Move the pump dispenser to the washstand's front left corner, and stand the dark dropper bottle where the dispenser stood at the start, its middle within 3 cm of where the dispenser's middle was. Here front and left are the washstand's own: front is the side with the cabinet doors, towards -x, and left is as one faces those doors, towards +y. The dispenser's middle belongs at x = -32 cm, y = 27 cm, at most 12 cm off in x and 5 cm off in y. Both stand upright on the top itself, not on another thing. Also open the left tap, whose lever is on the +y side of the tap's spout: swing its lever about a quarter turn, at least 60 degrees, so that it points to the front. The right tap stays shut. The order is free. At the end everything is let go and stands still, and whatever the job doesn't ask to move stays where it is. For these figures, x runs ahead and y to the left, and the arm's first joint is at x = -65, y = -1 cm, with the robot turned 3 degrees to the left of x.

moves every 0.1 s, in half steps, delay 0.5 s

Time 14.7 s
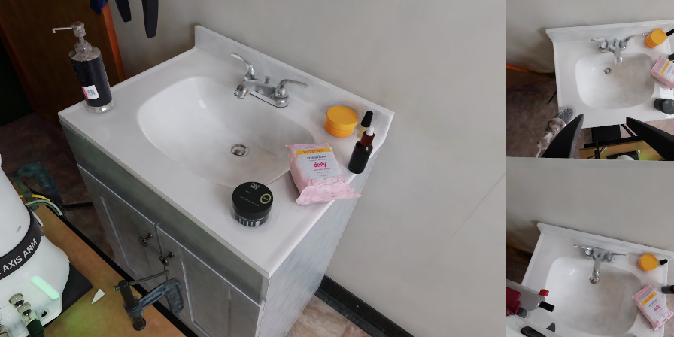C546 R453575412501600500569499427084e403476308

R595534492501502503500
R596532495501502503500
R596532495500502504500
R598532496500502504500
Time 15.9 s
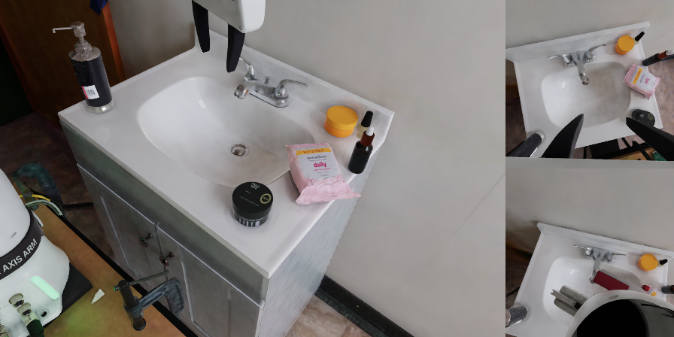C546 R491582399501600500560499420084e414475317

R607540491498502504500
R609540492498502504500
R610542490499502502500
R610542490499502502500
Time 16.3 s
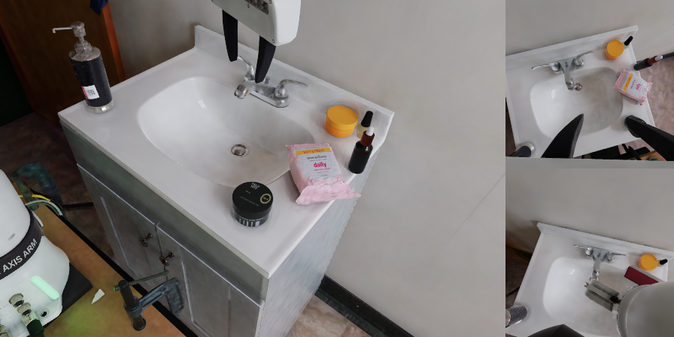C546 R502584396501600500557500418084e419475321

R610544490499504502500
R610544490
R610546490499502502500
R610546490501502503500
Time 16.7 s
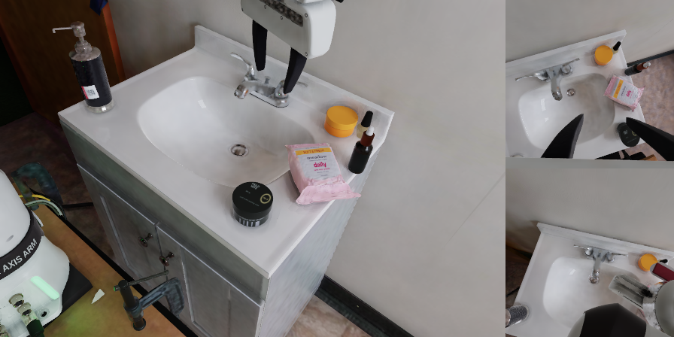C546 R517586391501600500553500416084e428476326

R609548492500504504500
R609548492500504504500
R604548494502504505500
R579544500502502505500
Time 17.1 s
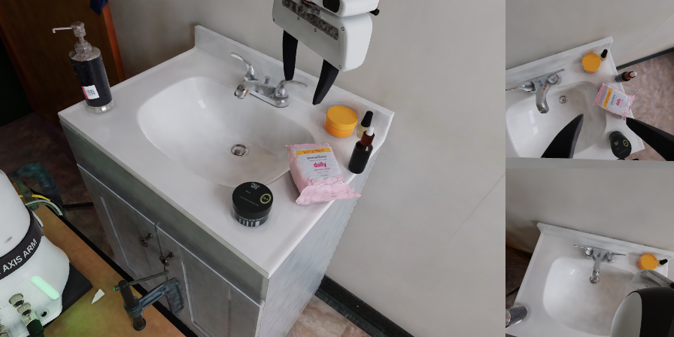C546 R529588388501600500550499414084e435477329

R566542503501500507500
R557540506503500508500
R552538506503500508500
R547536503503500508500
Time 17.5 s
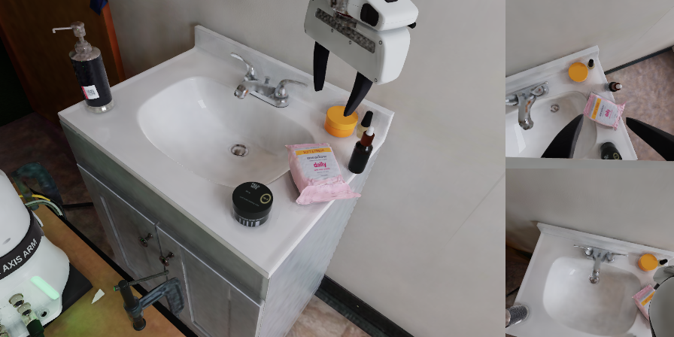C546 R544591383503600499547498412084e444481333

R538536504502498510500
R531534505502498510500
R527534508502498510500
R525534507503498508500
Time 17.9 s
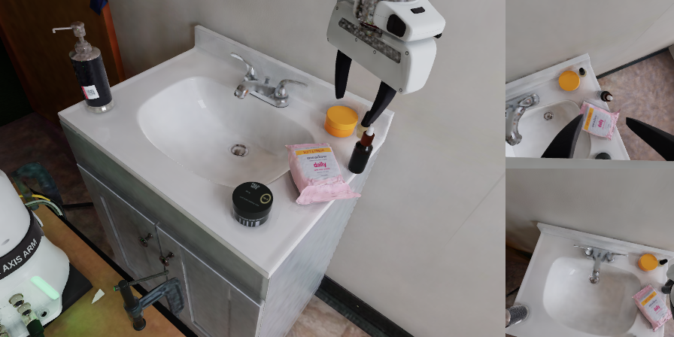C546 R554593381504600499545497411084e450484336

R525534507503498508500
R525536507503498508500
R524536506503498508500
R516534507500498509500
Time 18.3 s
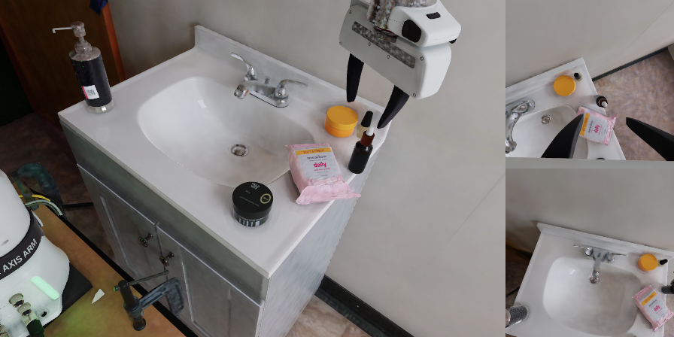C546 R558593380503600499544498410084e454486337

R511534509500498509500
R509532510502498510500
R507532510503498508500
R507530510503498508500
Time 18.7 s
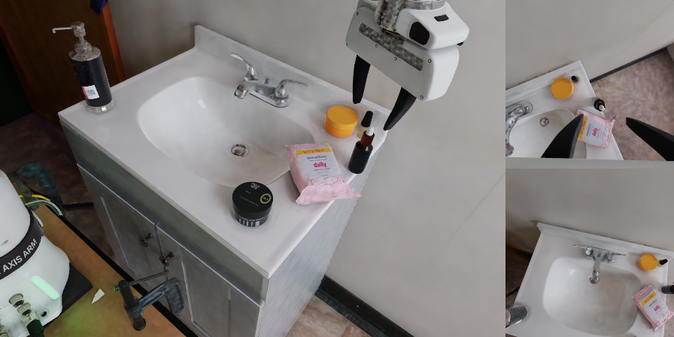C546 R561594379504600499543498410084e455487337

R506528507501496507500
R506522507
R505512504
hold
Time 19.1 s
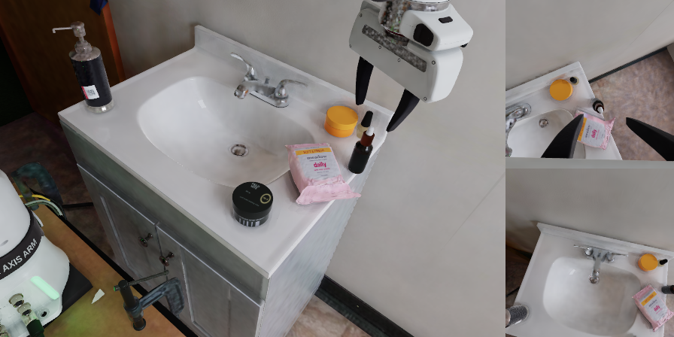C546 R562594379503600499543498410084e457488338

R497494501
R496492498
R496494500
R495496498
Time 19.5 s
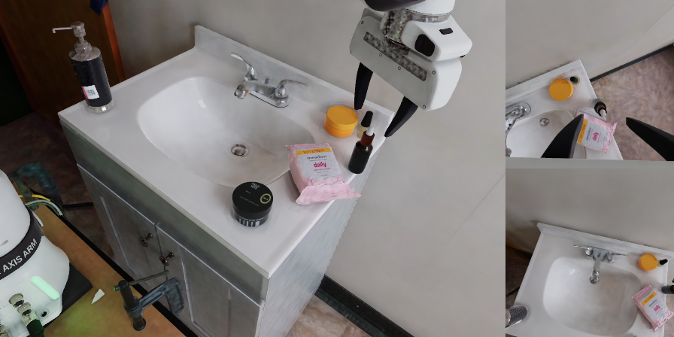C546 R563598380500600500544500410084e459490339

R494496499
R494496499
R494496499
R494496499
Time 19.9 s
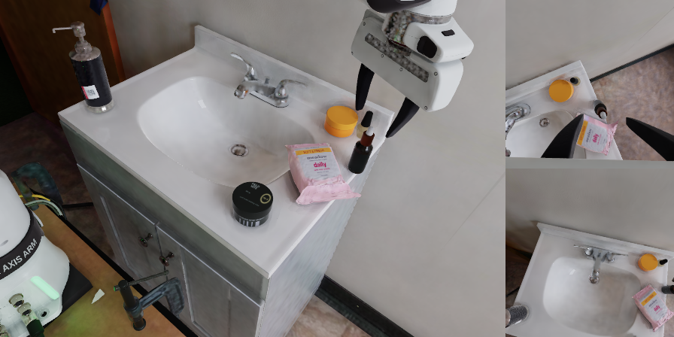C546 R564599381499600500544500410084e460491340

R494498499
R495498498
R495500498
R495502498
R496502498
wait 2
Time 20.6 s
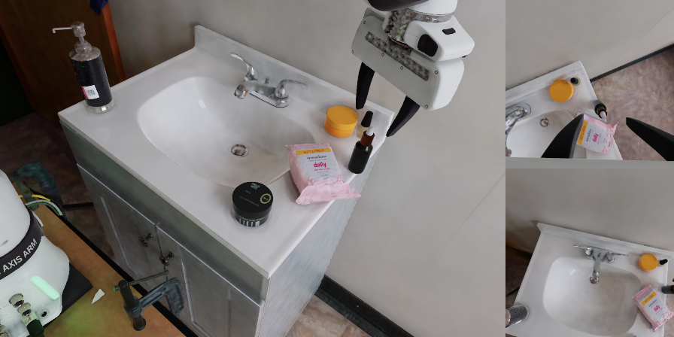C546 R564598381500600500544500410084e460491340

hold
hold
R503526499
R503550499
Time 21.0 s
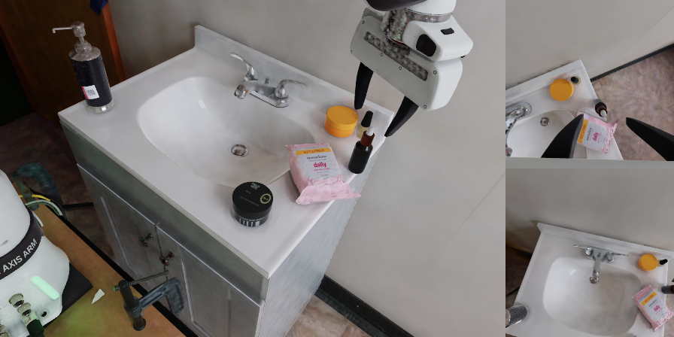C546 R563598381499600500544500410084e460490339

R504574500
R510586502
R514578504
R516570507
R518560508
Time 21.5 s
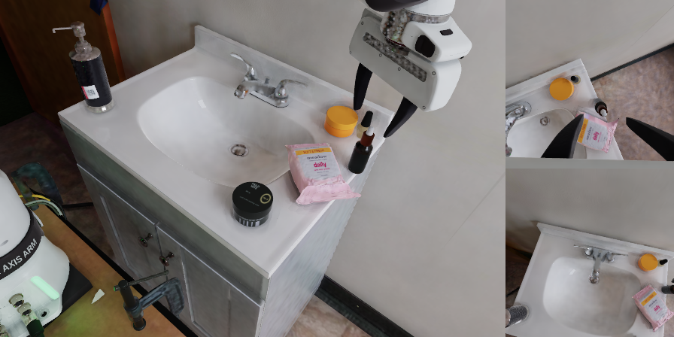C546 R562599380499600500544500410084e460491340

R518552508
R518546508
R516542509
R516532509
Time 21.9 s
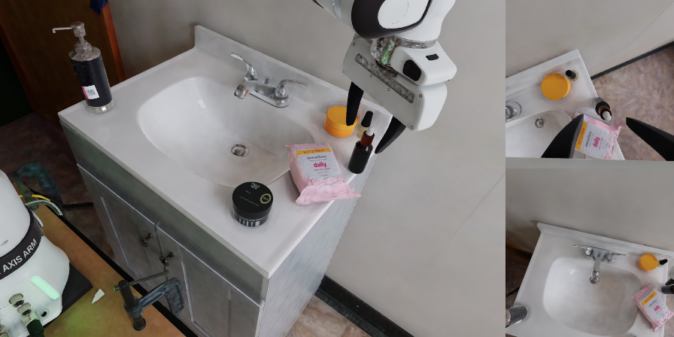C546 R561607379498600499544500410084e462492340

R516530509
R516530509
R516532509
R514536508
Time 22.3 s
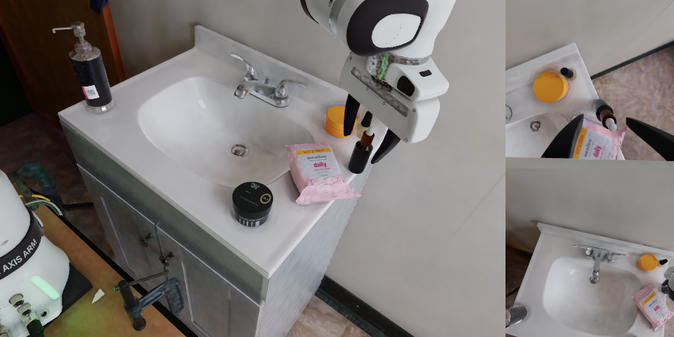C546 R561614379498600499544500410084e464494342

R514532508
R514526508503500497463
R514520508503500497463
R514516508503500497477
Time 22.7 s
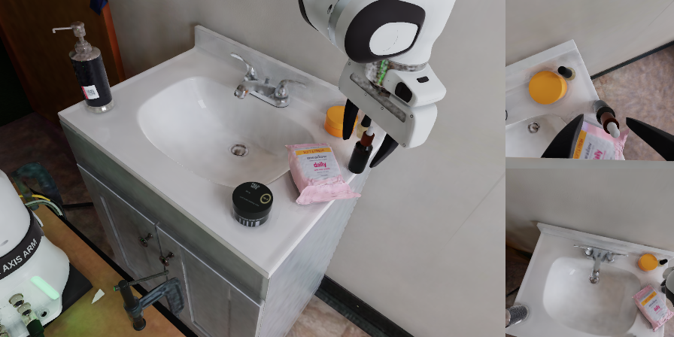C546 R561616379499600499544499410084e465495342

R514514508503500497495
R514514508
R512514508
R509510504
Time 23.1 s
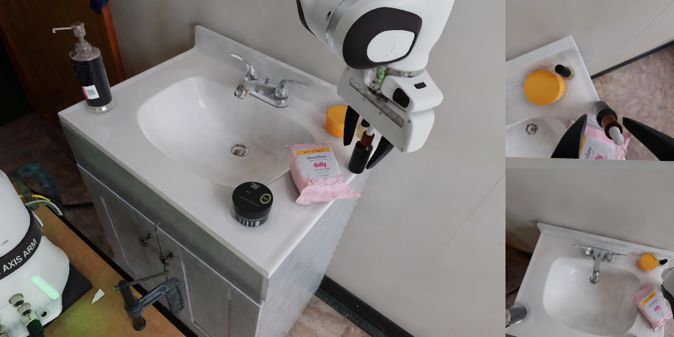C546 R561619379499600499544499410070e466496343

R507506503500500500460
R507500503500500500460
R507496503500500500467
R506496501500500500467
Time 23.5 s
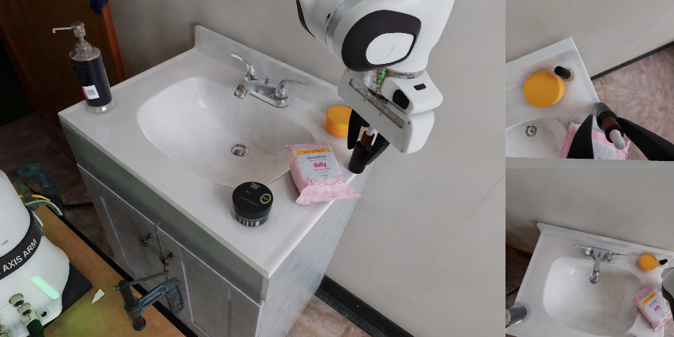C546 R562620379500600500544500410048e466497343

R504498500500500500467
R501498498
hold
hold
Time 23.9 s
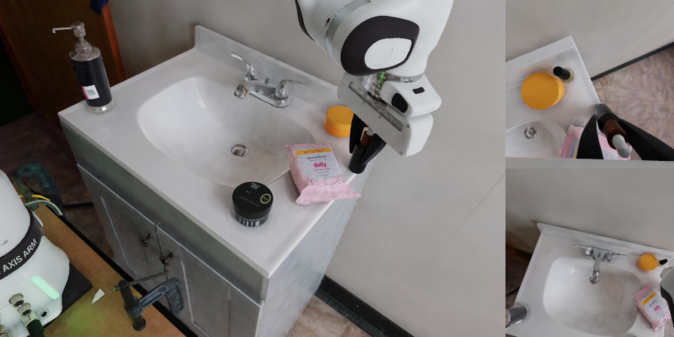C546 R563621380500600500544500410034e467498343

hold
hold
hold
hold
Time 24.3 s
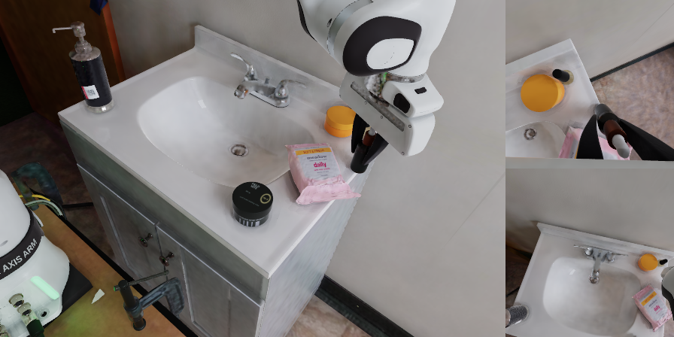C546 R564621380500600500544500410034e468498343

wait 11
R498466499
R497436501
R490410509
R479396517
R460408530498494499490
R443428545498490499490
R428456553496488498490
R419476558496490498490
R416486555496490498490
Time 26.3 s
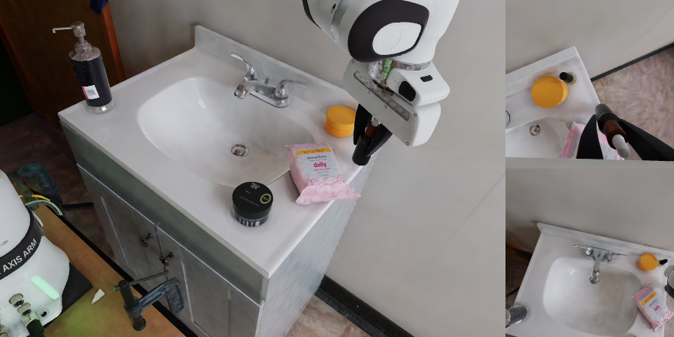C546 R563614381499600501544501410034e465495342

R415488554496492498490
R417486553497492497490
R418482551497492497490
R420482552497492497490
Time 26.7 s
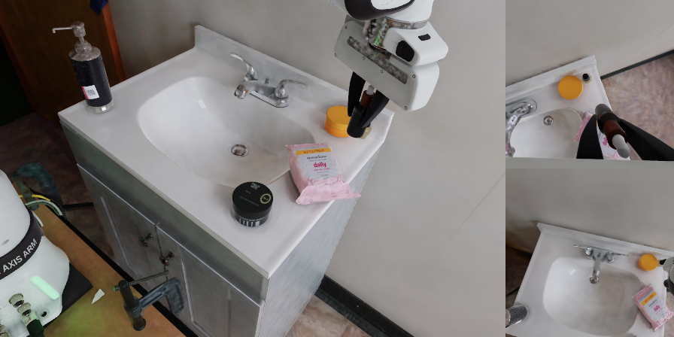C546 R557603388499600501550502413034e459490341

R420482552498492495490
R421482550498492495490
R420484552500492496490
R422484553499492497490
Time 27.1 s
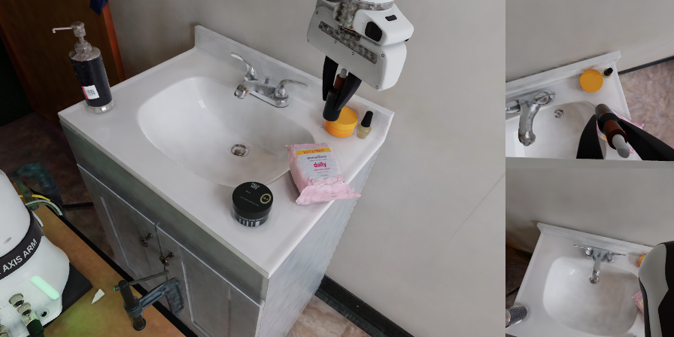C546 R546601398498600501556502417034e454488342

R424486552499492497490
R424488552497492497490
R424490553498492495490
R424490552498492495490
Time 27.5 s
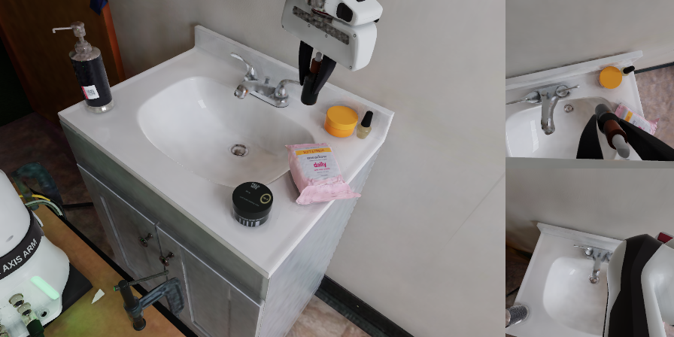C546 R535598408498600500561501421034e449485342

R422492553497492497490
R424492553499492497490
R426494552499492497490
R426496552498492495490
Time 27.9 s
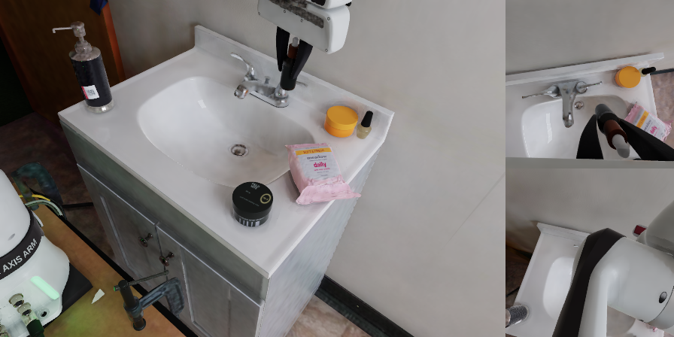C546 R525597417498600501566502424034e445484343

R426498552498492495490
R426500552498492495490
R427504555499494497490
R429508556499494497490
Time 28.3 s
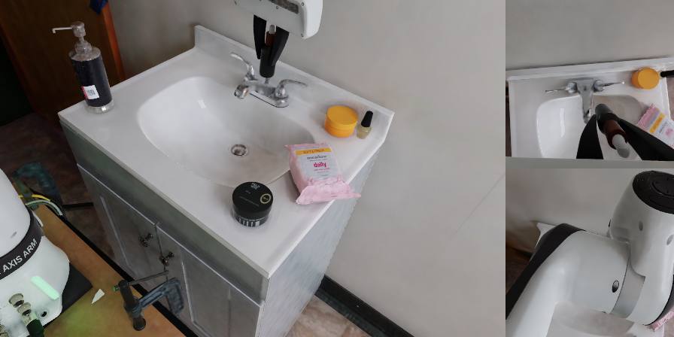C546 R512595428498600501571502430034e442483344

R433512558499494497490
R433518562
R436522565
R438528571
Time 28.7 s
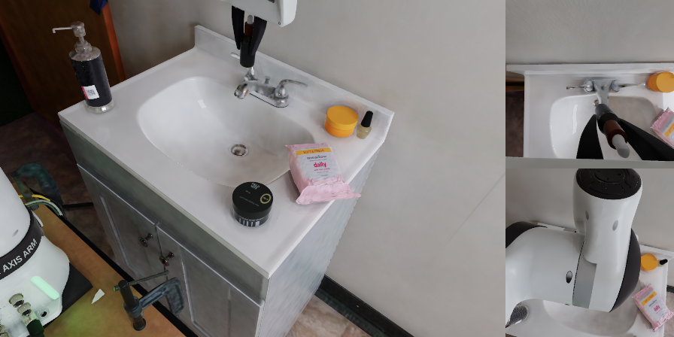C546 R502595436499600500575501434034e440483346

R441530574
R442534577
R443536580500504496490
R442538581502504496490
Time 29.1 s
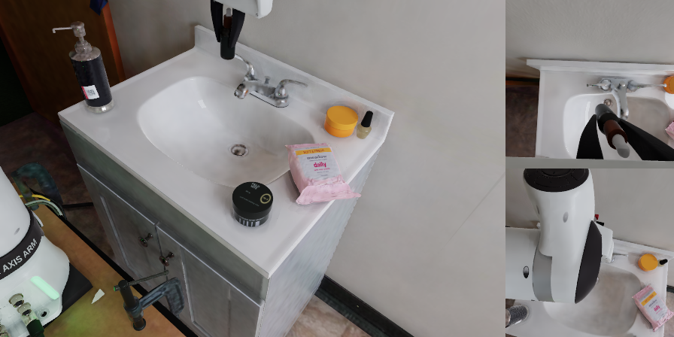C546 R489595445498600500579502438034e438484348

R441540583502504496490
R441540583502504496490
R441540583503506497490
R441540583503506497490
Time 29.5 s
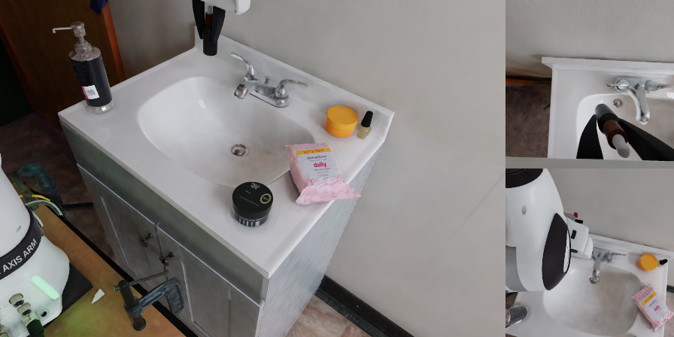C546 R478598453498600499579501439034e438485353

R440542585503504497490
R441544583504504495490
R445546579504504495490
R460540565503504497490
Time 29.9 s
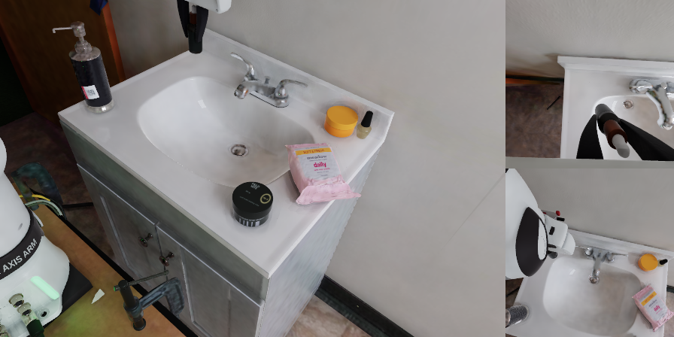C546 R469602461498600498579500439034e438488358

R475546552503504497490
R488550543503506497490
R493552534504506495490
R494550532504504495490
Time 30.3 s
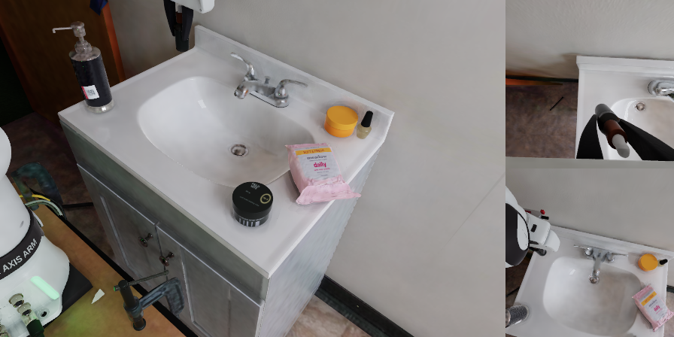C546 R458607471498600498579500439034e437493365

R494538528504504495490
R498532525504504495490
R498528523506504496490
R499524522506504496490
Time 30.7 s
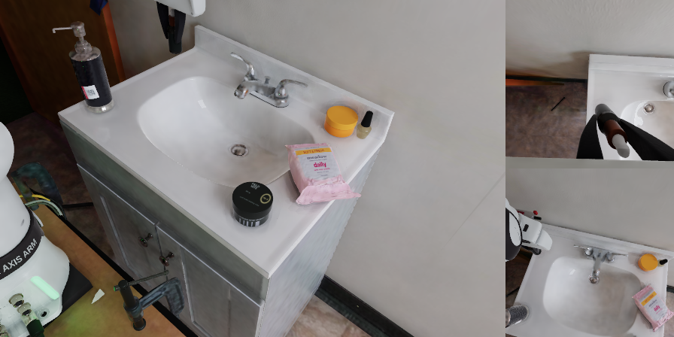C546 R454611476498600498579500439034e437497370

R500526520504504495490
R501526518504504495490
R501526518504504495490
R500526520504504495490
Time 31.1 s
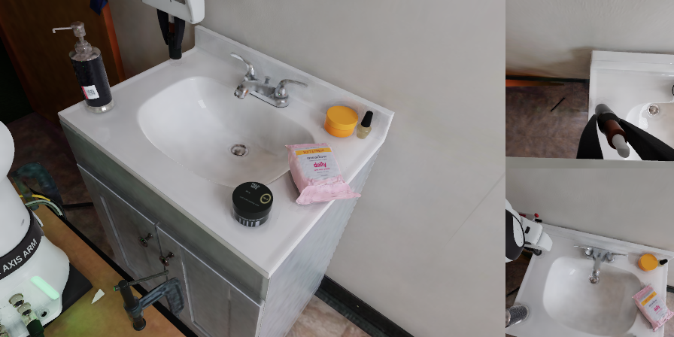C546 R453616477498600498579500439034e438499372

R502524521504504495490
R502522521504504495490
R502520521506504496490
R503518519506504496490
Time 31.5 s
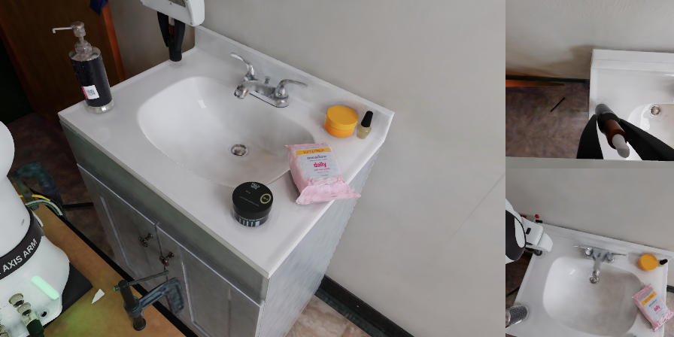C546 R453617477498600498579500439034e438500373

R501518518504504495490
R502516516504504495490
R502516516504504495490
R501514513504502495490
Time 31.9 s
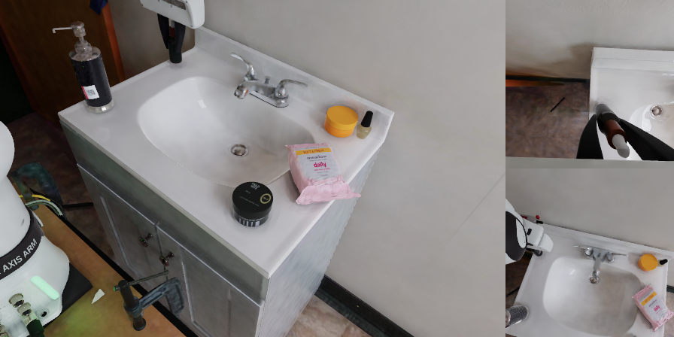C546 R453619477498600497579500438034e438501374

R500510511
R499504506
hold
hold
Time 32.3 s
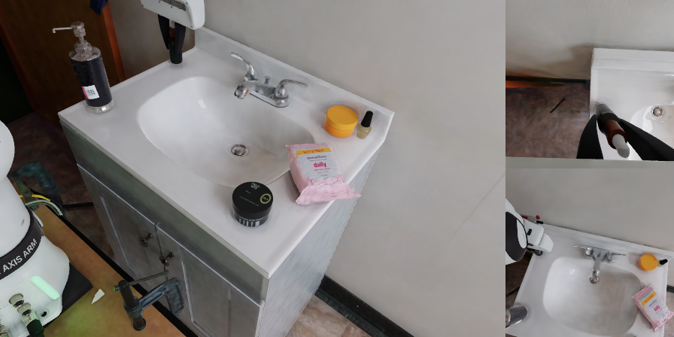C546 R453619478498600498579500438034e438501374

hold
hold
R501500498499500502531
R498500499499500502531
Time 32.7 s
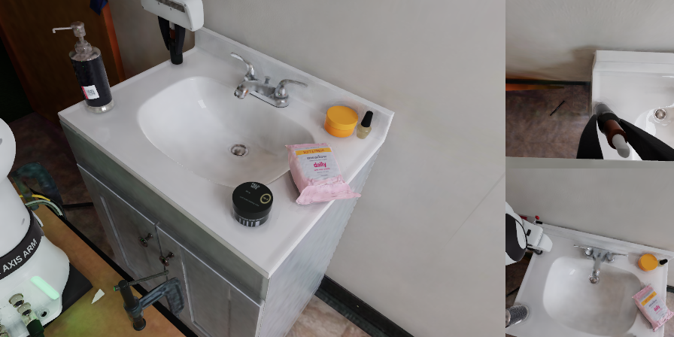C546 R453621480500600500578500437034e438502375

R498470499499500502525
R498440499499500502506
R497396497
R494360489
R504354480499500502500
R514366473502500501500
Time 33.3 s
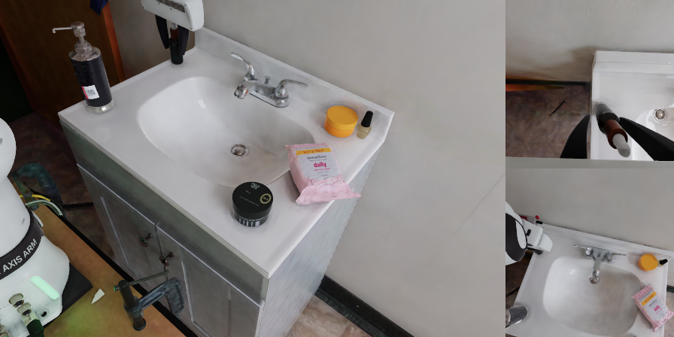C546 R453621480500600500578500437060e438502375

R539412462506500496491
R558454454511498494491
R574490448513496490487
R583510447516496488491
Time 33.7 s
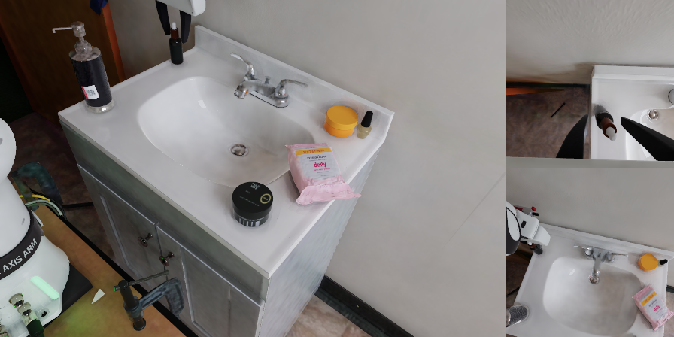C546 R455610483502600502578499437063e437499373

R585516446518496484485
R583514447521494483488
R580512448521494483483
R578510447521494483488
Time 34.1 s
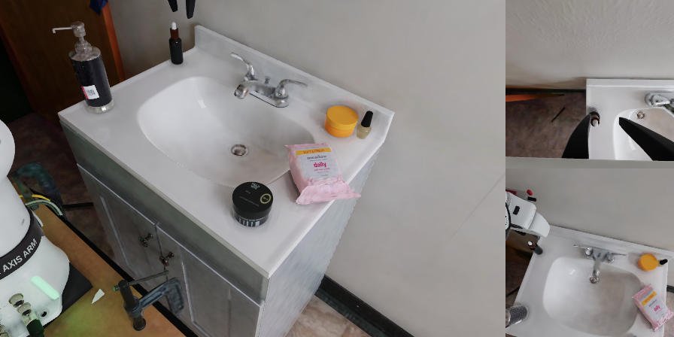C546 R462596482506600507576500436053e436493366

R578508447519494482484
R577508449519496482488
R575514450519496482486
R569518454520498485491
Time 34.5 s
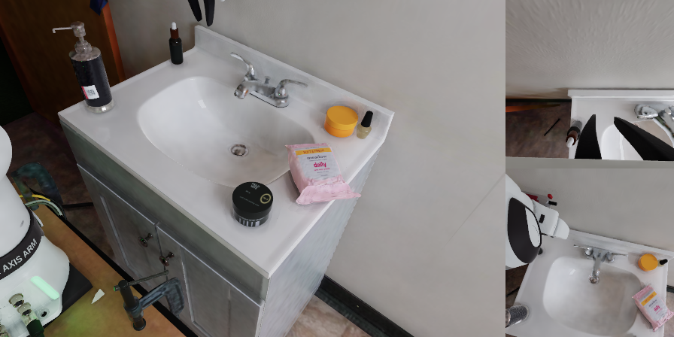C546 R477599479515597518576500435033e438492363

R546514461516498489500
R526526470510498493496
R513532480
R507538485
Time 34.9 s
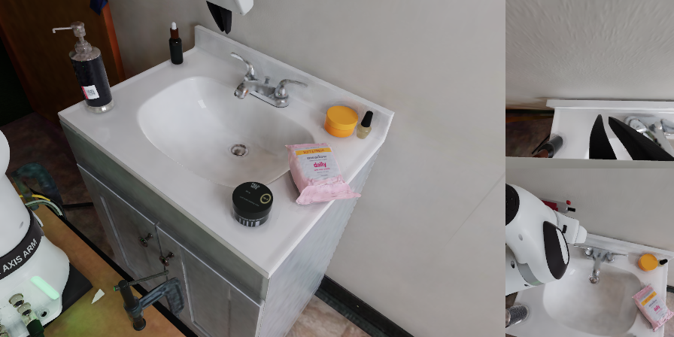C546 R491602475524593528577500436011e440491361

R505534489
R502530490
R500524491
R499520493
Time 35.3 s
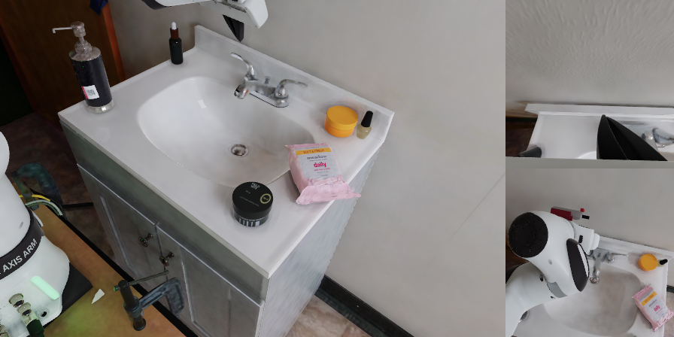C546 R499605471529589535578499437000e442491360

R496520494
R496520494
R496520494
R498514495
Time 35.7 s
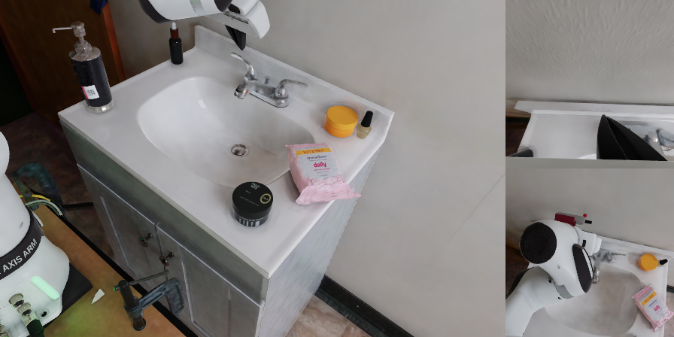C546 R501610470529589536578499438000e443493362

R498508495
R500502496
R500498496
R500498496
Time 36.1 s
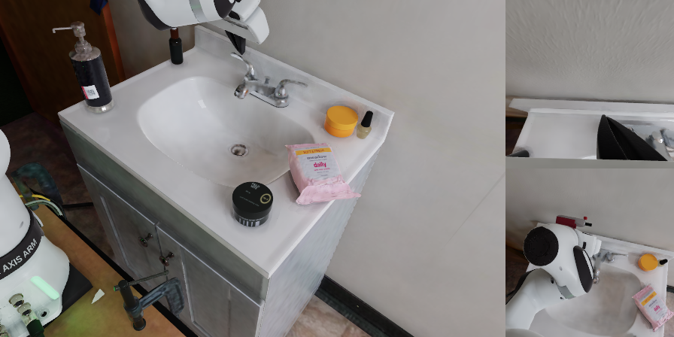C546 R500614469529589536578499438000e444494364

R500498496
R500498496
R498498495
R498500495
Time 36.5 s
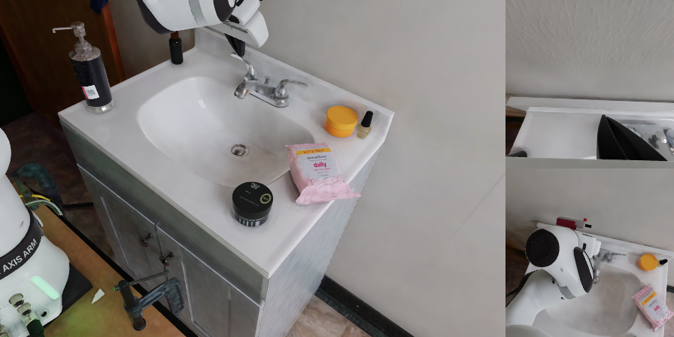C546 R500615469529589536578499438000e444495365

R497500497
R497500497
R497498497
R497498497
R499498497
R499496497
R499496497
R499496497
R499496497
R499496497
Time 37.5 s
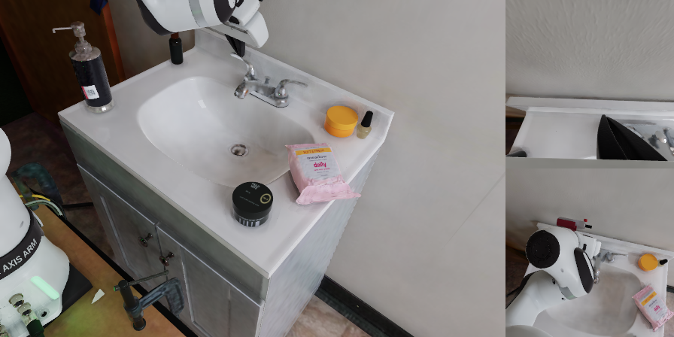C546 R500615469529589536578500438000e444495365

hold
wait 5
R493502486
R486502472
R478500457
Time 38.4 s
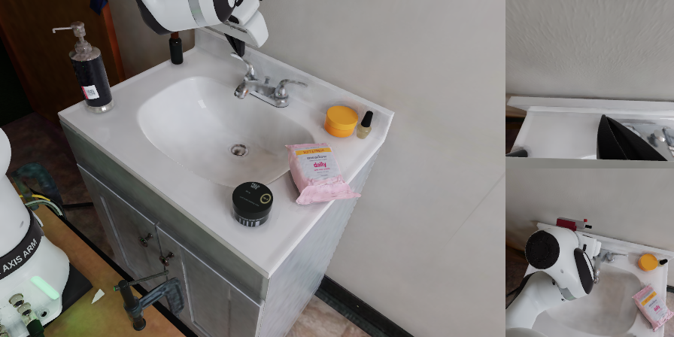C546 R500615469529589536578500437000e444495364

R472498446
R477496439
R480498432
R492500431
R501502430
R507502440
R512502448
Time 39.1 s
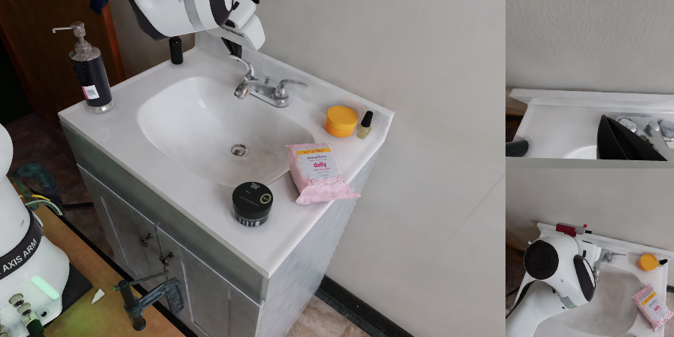C546 R498615464530588537578500438000e442493362

R514502463
R514500473
R510480483
R504460491
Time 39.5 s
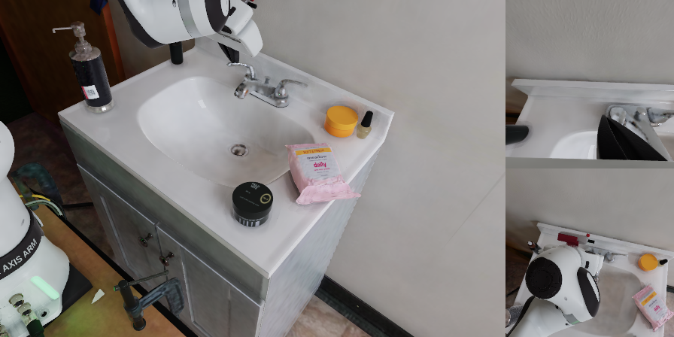C546 R497615456530588537578500437000e440489358

R493434490501496498514
R483414484498498499513
R468412468496498498540
R459414455496500500540
